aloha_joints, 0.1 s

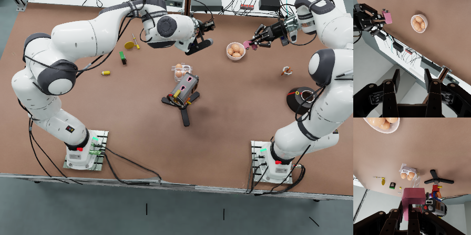R joints 10 13 -15 -113 58 96 39, 536 -347 280, -17 82 -54, -94 -30 -16, 13. L joints -26 10 -28 -105 41 157 78, 462 -93 434, 58 -47 -66, -5 79 -61, 46. Camera -302 10 1276, 36 1 -93, 6 -100 1
[-0.459, 0.174, -0.494, -1.835, 0.723, 2.746, 1.363, 0.52, 0.178, 0.234, -0.269, -1.975, 1.004, 1.683, 0.675, 0.14]

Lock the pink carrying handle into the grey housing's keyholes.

[-0.470, 0.190, -0.483, -1.824, 0.728, 2.753, 1.360, 0.52, 0.209, 0.135, -0.238, -2.107, 1.136, 1.760, 0.744, 0.00]
